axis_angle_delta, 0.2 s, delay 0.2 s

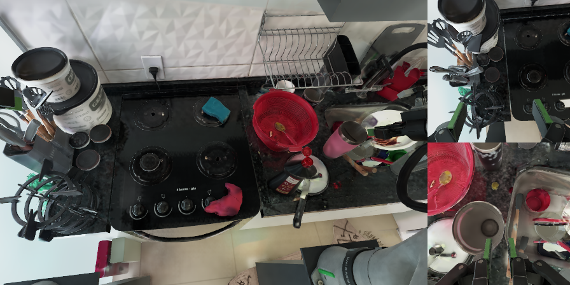R 389 -609 204, 46 14 -87, 25 -97 -2, 26. L 352 333 469, 49 0 -87, -3 -100 -1, 91. Camera 75 -15 790, 47 -9 -88, -10 -99 5

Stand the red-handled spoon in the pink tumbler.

right position: 4.0 6.4 1.1; rotation: -1.00 -0.02 0.01 4.3; gripper: 2.6
left position: 0.0 0.0 0.0
